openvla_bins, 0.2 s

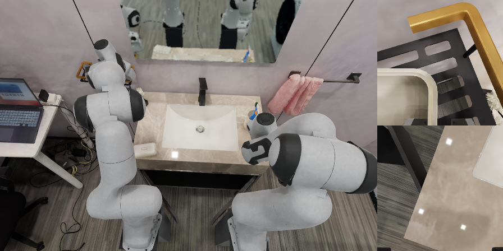R 354 106 1094, 17 47 87, -32 -80 50, 74. L -386 -280 1233, 3 31 95, 93 35 -14, 18. Camera 1136, -1 -52 -85

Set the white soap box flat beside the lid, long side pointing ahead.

128 128 128 128 128 128 242 128 128 128 128 127 128 42
